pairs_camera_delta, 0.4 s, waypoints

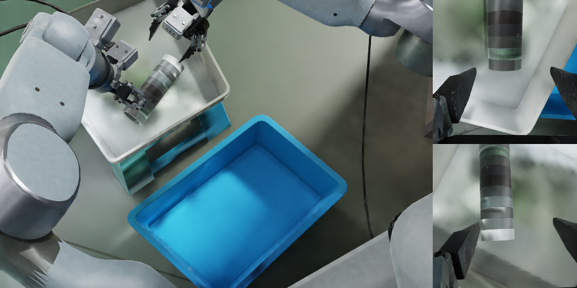R -104 -196 1110, -47 48 74, -80 -59 -12, 74. L -175 -91 1079, 20 19 96, 83 48 -26, 74. Camera 1380, 0 -29 -96

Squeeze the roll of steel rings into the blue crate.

R: position x=+3 y=+25 z=+84 rotation rx=-3.8 ry=+0.9 rz=-0.6 grip=-1 | L: position x=+2 y=+25 z=+86 rotation rx=+2.3 ry=-5.3 rz=+2.0 grip=-1
